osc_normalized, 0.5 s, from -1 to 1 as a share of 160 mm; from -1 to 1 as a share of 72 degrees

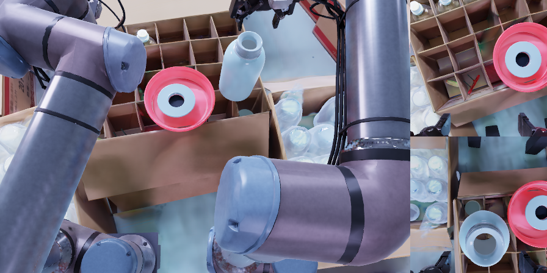R 559 -153 722, -1 4 -100, -9 100 4, 87. L 411 226 718, 0 4 -100, -16 -99 -4, 88. Camera 36 -1 1291, 36 -2 -93, -3 -100 1

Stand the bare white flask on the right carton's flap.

[-0.002, -0.001, 0.000, 0.000, 0.000, 0.000, -1.00, -0.022, 0.046, 0.003, 0.000, 0.000, 0.000, -1.00]
